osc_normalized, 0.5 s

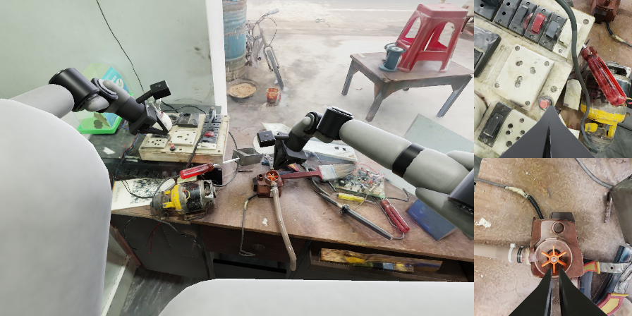R 556 -59 114, -5 38 -92, 99 16 1, 6. L 578 269 227, 23 -55 -81, -92 -38 0, 0. Base. Camera 64 61 639, 71 0 -71, 1 -100 1

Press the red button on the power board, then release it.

[0.002, 0.006, -0.001, 0.000, 0.000, 0.000, 0.86, 0.036, 0.054, -0.073, 0.000, 0.002, 0.007, 1.00, 0.000, 0.000, 0.000]
